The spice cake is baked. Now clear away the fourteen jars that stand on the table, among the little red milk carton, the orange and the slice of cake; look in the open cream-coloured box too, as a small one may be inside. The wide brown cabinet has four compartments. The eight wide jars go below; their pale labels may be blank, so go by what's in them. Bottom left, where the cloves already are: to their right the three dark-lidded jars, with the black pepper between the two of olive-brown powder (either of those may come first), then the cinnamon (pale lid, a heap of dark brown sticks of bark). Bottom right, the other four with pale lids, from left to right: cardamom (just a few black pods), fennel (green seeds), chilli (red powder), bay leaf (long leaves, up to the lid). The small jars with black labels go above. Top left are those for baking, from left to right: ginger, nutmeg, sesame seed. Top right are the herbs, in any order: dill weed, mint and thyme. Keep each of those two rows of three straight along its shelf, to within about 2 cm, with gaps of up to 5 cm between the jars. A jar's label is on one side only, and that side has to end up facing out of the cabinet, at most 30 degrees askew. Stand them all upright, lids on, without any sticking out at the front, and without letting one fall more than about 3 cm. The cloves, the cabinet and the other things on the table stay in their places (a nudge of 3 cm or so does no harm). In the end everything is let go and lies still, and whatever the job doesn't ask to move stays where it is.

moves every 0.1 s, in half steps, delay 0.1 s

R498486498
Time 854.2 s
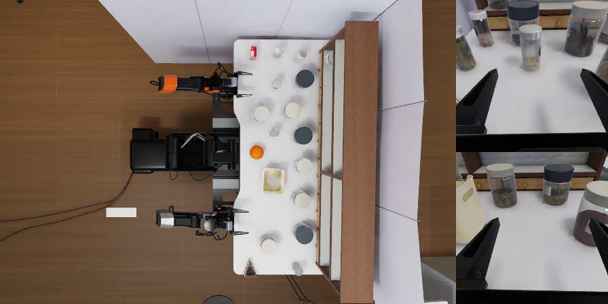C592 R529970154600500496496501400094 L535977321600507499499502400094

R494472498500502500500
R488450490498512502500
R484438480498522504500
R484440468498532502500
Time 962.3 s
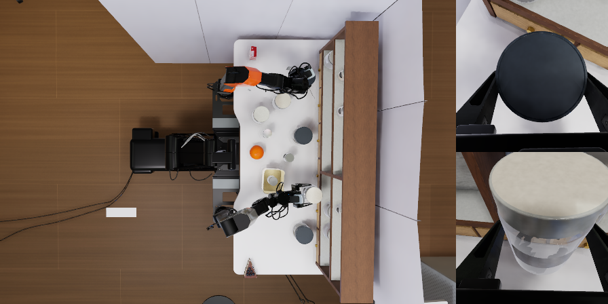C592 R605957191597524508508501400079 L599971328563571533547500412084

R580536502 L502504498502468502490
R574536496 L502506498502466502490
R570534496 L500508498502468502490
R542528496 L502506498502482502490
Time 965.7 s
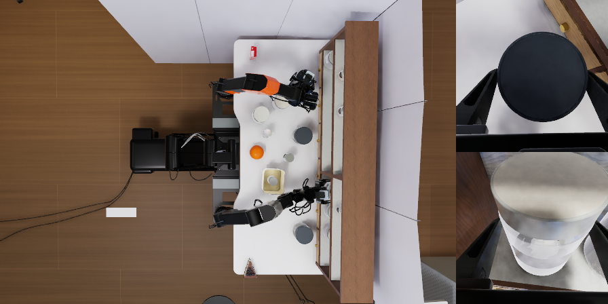C592 R632968193596526507508500400088 L598977329536571561586500449092

R438486496 L494466486
R428476506500498498500 L494464488500504500500
R422472520500492498500 L492468488498508500500
R424472534502488498500 L490476492498516500500
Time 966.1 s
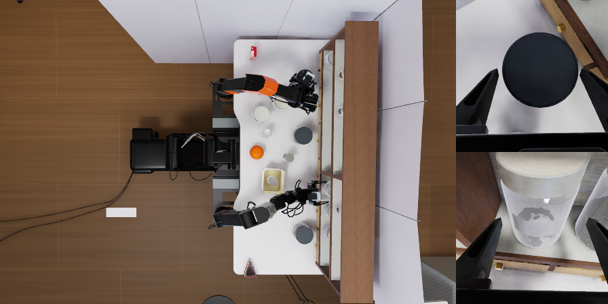C592 R622967192596527508508499400088 L597972327536571561586501448092

R428474542502486496500 L488478496498522500500
R432476550502484496500 L484484500496524500500
R434480552502482498500 L482490502496528500500
R436480552502482498500 L482492506498528500500
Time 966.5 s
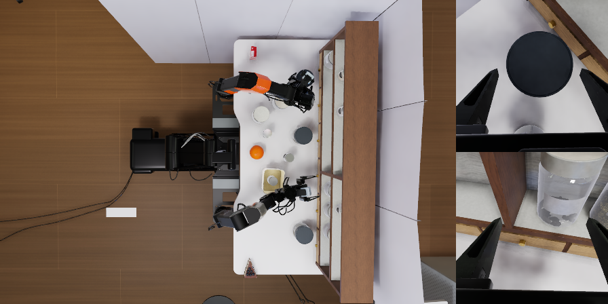C592 R608963200595526518519500402088 L594968325547572552573501432092

R436480554502482496500 L480492508498528498500
R436484556502482496494 L482496508500528498500
R436490556502482496494 L482496508500526496500
R436494554502482496493 L482500508500528496500
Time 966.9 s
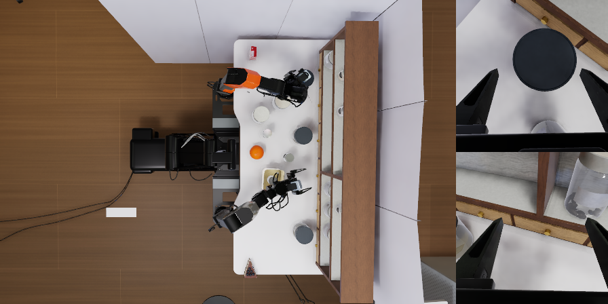C592 R598961209593524528529500404085 L592967326556571542560501420092

R436496554502480496500 L482500508500528496500
R436498554502480498494 L480500510502526494500
R436500554502482498500 L482500508502526492500
R434500552502482498494 L482502508500526492500
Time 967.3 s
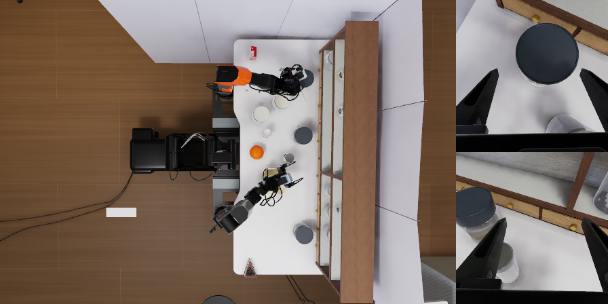C592 R587961220589522540541500409077 L589967327566569530541501409092

R434500552500480498495 L484504510500528492500
R434498550500480498493 L484506512502526490500
R434496550500480500495 L484506512502524488500
R432496550498480502500 L484508510502524488500
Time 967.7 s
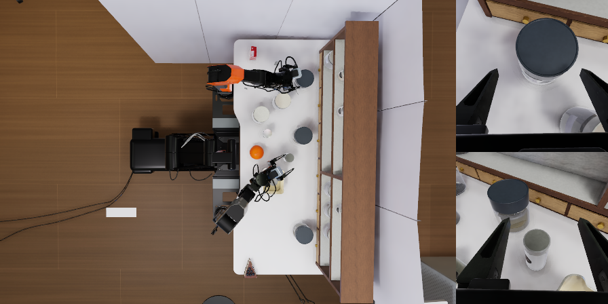C592 R576961230583520551552500415069 L587968328575564516521500402092

R432496548498480502500 L486510512500524488500
R432496548500478500500 L488514512500524486500
R432496546500478500500 L490518514500522486500
R434502544498478502500 L492522512500522486500
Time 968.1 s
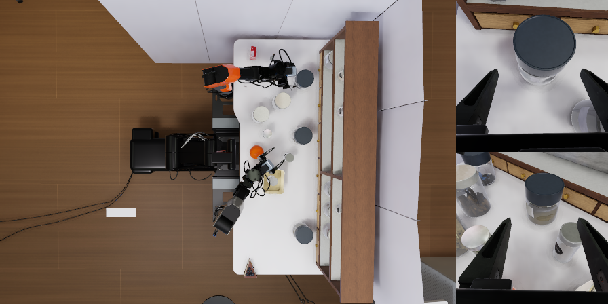C592 R564960239576522562563500423068 L585970329583556501502499400092

R436506542498478502500 L494524512500522484500
R444512536498478502500 L498528508498518484500
R452516528500480500500 L498532506498514488500
R470514516500488500500 L498522504500508496500
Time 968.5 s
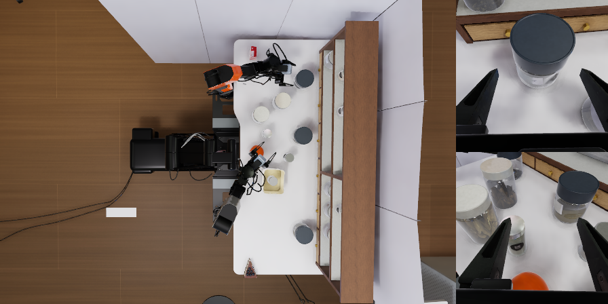C592 R552960247565521573574500433068 L585974330588545487485500401092

R476524512498488502500 L500518504498506496500
R476524512498486500500 L504514500498510492500
R482522508498490500500 L500518500500506496500
R486524506498490502500 L500516500500506496500
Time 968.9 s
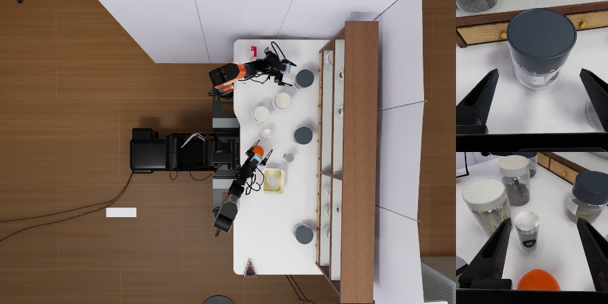C592 R549963249560521577579500439068 L585977331589541482481500402092

R488524504500490500500 L502510498500508494500
R492524500498492500500 L500514500
R494528500498492502500 L500512500500504498500
R496524498500492502500 L502510498498506496500
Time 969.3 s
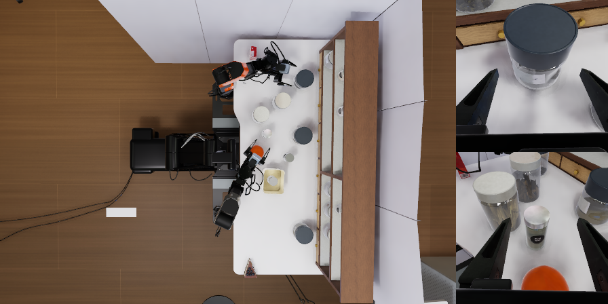C592 R546966250554520582584500445068 L585978330590538479477501403092

R500522496 L502510500
R500520496498496500500 L500510500500504498500
R500516498498494500500 L498508498500506496500
R500516496 L498506500
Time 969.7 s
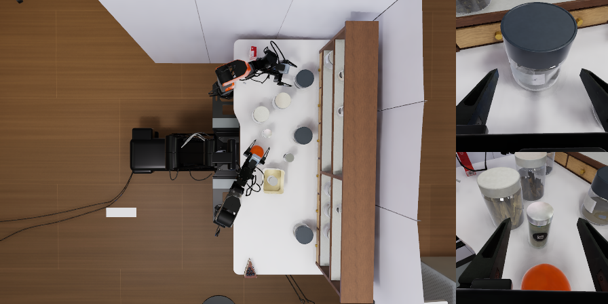C592 R546968250550519584586500449068 L586980330590536475473501404092

R502510496 L498504500
R500506498
R500506500
R500506500
R500506498
R500504498
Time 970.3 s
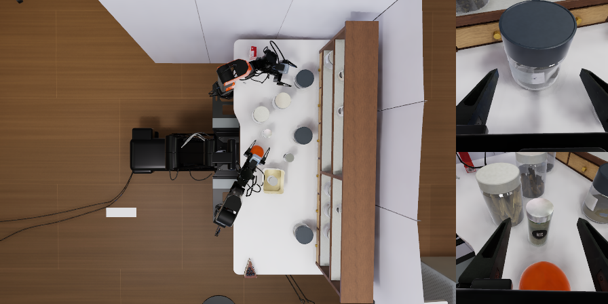C592 R546969250550520584586500449068 L586980330590536475473501404092

hold
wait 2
R508512516 L518514496
R516522532 L534526492
R524536546 L546540486
